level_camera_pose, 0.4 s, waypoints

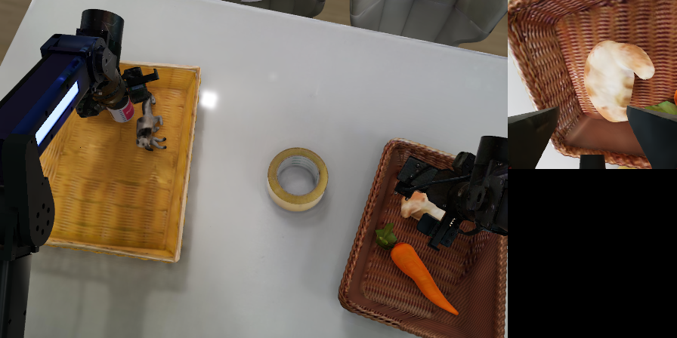R 318 806 249, 1 94 35, -51 30 -80, 67. L -250 808 434, -10 96 26, -95 -1 -32, 46. Camera 895, 0 94 35, 100 0 0
R579701312501594535449530420067 L438702358490596526405499468046

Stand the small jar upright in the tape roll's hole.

R589688308500594534450530419084 L435686357491595528405500470031
